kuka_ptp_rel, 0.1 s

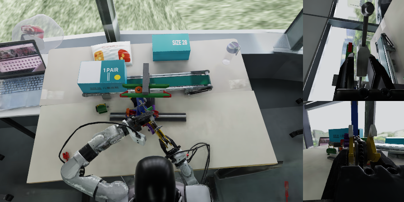R joints 7 -15 22 -9 13 -32 12, 250 -37 106, 80 54 26, 56 -83 -1, 28. L joints -76 82 -57 -23 -13 -13 -6, 299 10 277, 49 -87 -2, -13 -5 -99, 15. Camera -30 8 1063, 45 0 -90, -3 -100 -2

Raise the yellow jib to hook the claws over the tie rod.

R: PTP_REL {A1 -0.21, A2 -0.54, A3 -0.17, A4 -4.01, A5 0.28, A6 3.81, A7 -0.88}
R: GRIP(23.5)
L: PTP_REL {A1 0.03, A2 0.02, A3 0.00, A4 0.20, A5 0.00, A6 -0.19, A7 -0.03}
L: GRIP(0.0)
